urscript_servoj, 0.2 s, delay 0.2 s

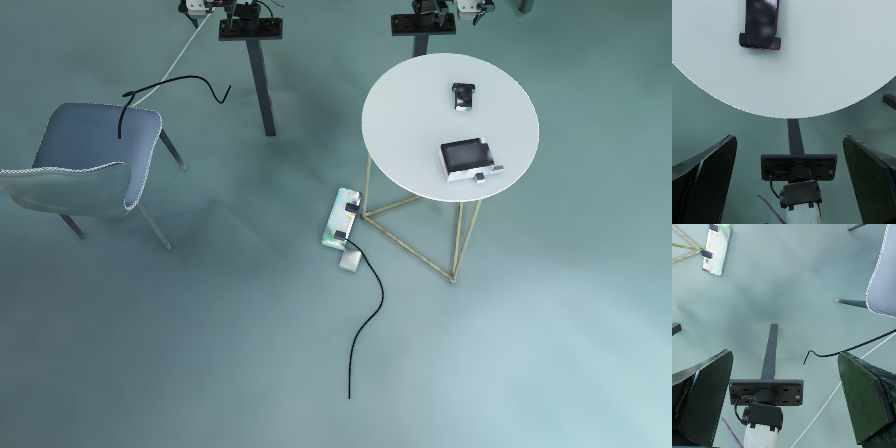R joints -11 85 111 -87 -5 -10, 273 -329 911, 50 -1 -87, 1 -100 1, 87. L joints 12 86 109 -88 6 9, 274 329 894, 44 -1 -90, 2 -100 2, 87. Camera 1505 10 2195, -44 -1 -90, 2 100 -2
servoj([-0.1942, 1.4770, 1.9380, -1.5214, -0.0885, -0.1793]) # right
rq_move(0) # right
servoj([0.2038, 1.5029, 1.9046, -1.5280, 0.1004, 0.1535]) # left
rq_move(0) # left

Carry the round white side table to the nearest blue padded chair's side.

servoj([-0.1349, 1.4798, 1.8312, -1.3890, -0.1401, -0.0590]) # right
servoj([0.2816, 1.5271, 1.8610, -1.4047, 0.2018, 0.1186]) # left
